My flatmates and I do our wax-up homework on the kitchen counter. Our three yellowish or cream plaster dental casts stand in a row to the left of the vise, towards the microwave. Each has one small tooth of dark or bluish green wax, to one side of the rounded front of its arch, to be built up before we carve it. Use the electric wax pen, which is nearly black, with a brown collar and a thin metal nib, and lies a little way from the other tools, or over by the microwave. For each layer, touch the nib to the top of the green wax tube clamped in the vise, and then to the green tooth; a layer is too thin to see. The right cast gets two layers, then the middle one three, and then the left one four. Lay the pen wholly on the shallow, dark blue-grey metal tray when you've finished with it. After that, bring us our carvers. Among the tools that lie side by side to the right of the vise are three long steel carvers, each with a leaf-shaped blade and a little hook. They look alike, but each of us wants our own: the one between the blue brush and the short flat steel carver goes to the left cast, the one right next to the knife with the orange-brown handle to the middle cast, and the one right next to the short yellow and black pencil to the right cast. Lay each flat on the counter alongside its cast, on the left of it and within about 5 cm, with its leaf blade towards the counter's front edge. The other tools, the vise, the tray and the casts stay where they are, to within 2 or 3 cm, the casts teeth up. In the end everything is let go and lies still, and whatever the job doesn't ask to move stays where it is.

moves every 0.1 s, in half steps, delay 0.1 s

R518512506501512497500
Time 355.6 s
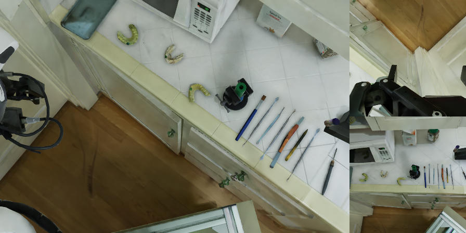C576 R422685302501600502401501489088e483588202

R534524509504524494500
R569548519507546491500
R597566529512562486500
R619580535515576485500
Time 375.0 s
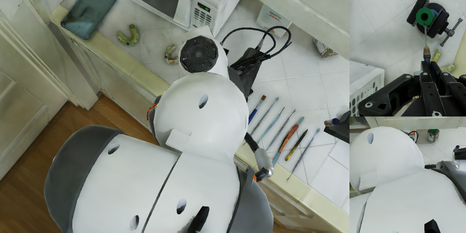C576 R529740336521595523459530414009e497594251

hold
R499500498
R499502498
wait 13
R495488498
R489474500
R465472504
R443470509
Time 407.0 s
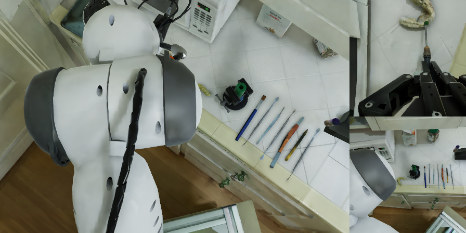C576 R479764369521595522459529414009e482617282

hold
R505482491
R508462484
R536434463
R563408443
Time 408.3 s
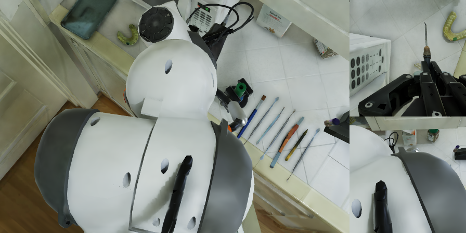C576 R519738347522595522458530415009e495597256

R573466421
R556484433
R536502450
R523514462
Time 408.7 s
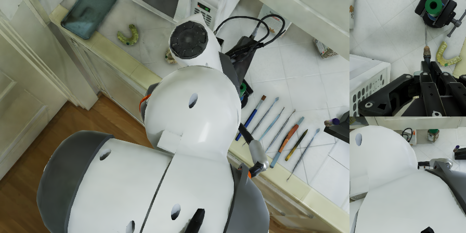C576 R528737339522595522457530414009e497594250

R513516475
R508518484
R504516490
R503514492
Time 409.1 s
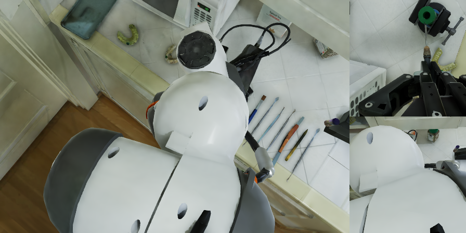C576 R529739337521595522459529414009e498594251

R500508496
hold
hold
hold
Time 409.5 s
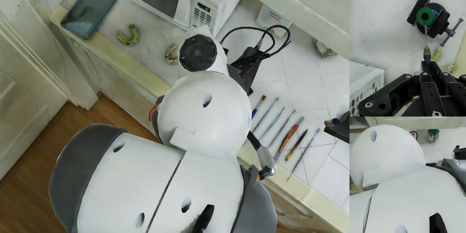C576 R529740337521595522459529414009e498595252

R500502500
R500504500
R500504500
hold
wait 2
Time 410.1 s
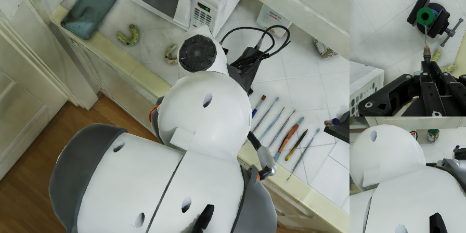C576 R529740337521595522459529414009e498595252

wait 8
R494488502
R490474506
R464472522
R441472536
R412486554
R388500569
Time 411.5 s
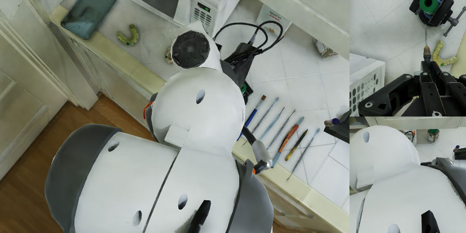C576 R519739342519595524459530414009e496596254

R372518582
R367530591
R372542593
R377548595
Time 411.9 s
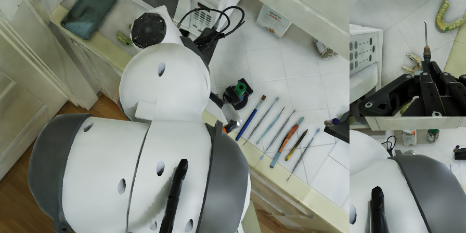C576 R500744353519595523459529413009e491600262

R392552589
R407554583
R433552567
R453548554500502496491
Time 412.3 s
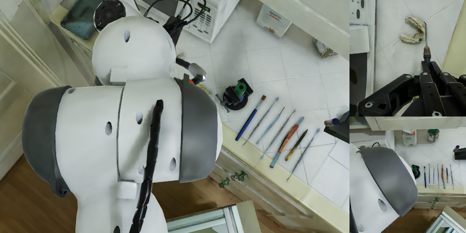C576 R481755364518596522459528413009e486609274

R478538540
R493530529
R500516522
R503504518
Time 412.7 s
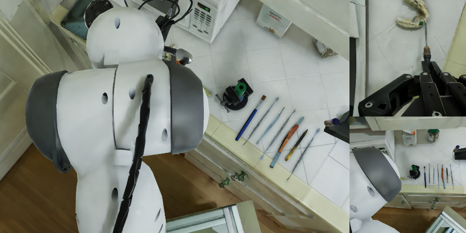C576 R479763367519596522459528413009e484615280

R502492514
R503484512
R502480510
R502478510
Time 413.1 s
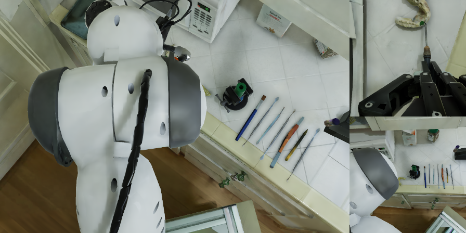C576 R479764367520596522459528413009e484616282

R501478508
R501480508
R502480506
R503482501
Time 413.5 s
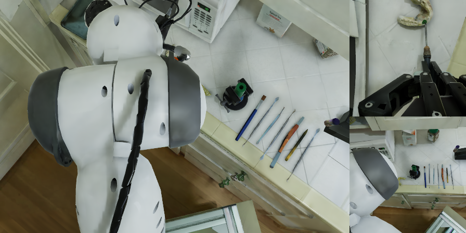C576 R478763369520595523459529414009e484616282

R504486498
R504488494
R503492492
R502496490
